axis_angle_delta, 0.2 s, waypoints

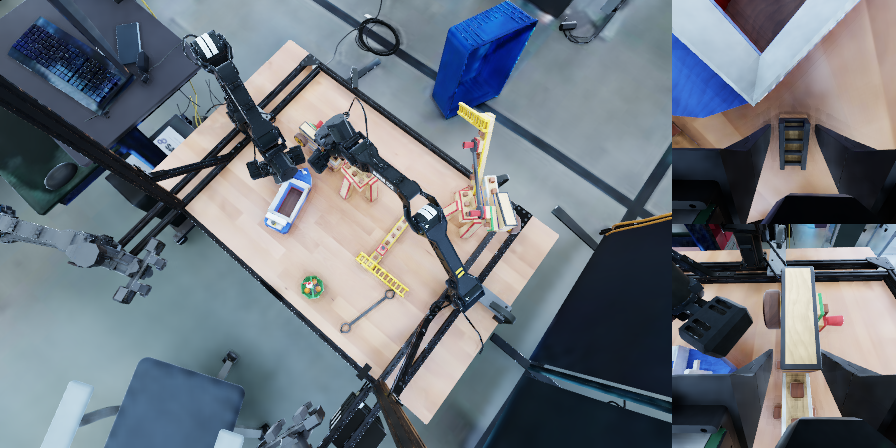R 96 189 83, 0 71 -71, 100 1 0, 49. L -48 259 22, 0 0 -100, -88 48 0, 49. Camera -271 -193 1109, 18 16 -97, 65 -76 0

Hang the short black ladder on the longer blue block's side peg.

right position: 0.1 0.1 -0.1; rotation: -0.32 -0.19 -0.93 0.6; gripper: 4.9
left position: 0.0 0.0 -0.2; rotation: -0.60 0.33 0.73 0.3; gripper: 4.9
